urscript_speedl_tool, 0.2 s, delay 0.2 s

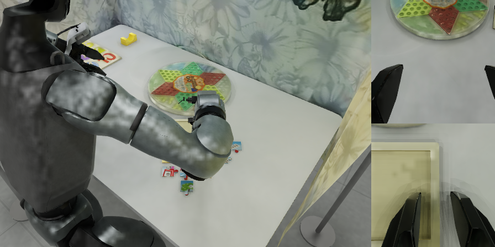R 55 562 549, 1 83 55, 100 1 -3, 27. L -242 452 707, 79 58 19, 25 -1 -97, 81. Camera 579, 0 70 72, 100 0 0

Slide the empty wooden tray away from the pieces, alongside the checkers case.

speedl(in_tool([0.000, 0.000, 0.000, 0.00, 0.00, 0.00]), a=5) # right
rq_move(184) # right
speedl(in_tool([0.000, 0.000, 0.000, 0.00, 0.00, 0.00]), a=5) # left
rq_move(0) # left
